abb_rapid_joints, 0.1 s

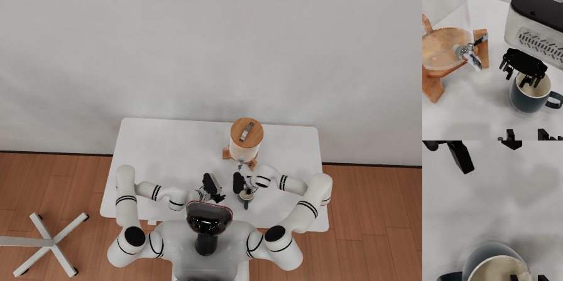R joints 44 74 -150 -103 59 59 -18, 292 -197 70, 13 9 -99, 99 -7 13, 30. L joints -59 -95 155 121 -30 -61 -52, 240 -59 152, 26 -51 -82, -89 -45 0, 36. Camera -20 -36 1354, 41 2 -91, 0 -100 -2
T_ROB_R: MoveAbsJ [43.9,74.5,-150.2,-102.9,59.1,59.2,-18.1], vmax, fine, tool0;
T_ROB_R: g_MoveTo 30.1;
T_ROB_L: MoveAbsJ [-58.7,-95.1,154.5,120.8,-30.1,-61.2,-51.7], vmax, fine, tool0;
T_ROB_L: g_MoveTo 35.7;

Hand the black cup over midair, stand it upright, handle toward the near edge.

T_ROB_R: MoveAbsJ [44.4,72.7,-149.4,-105.3,60.3,60.3,-17.4], vmax, fine, tool0;
T_ROB_L: g_MoveTo 35.9;
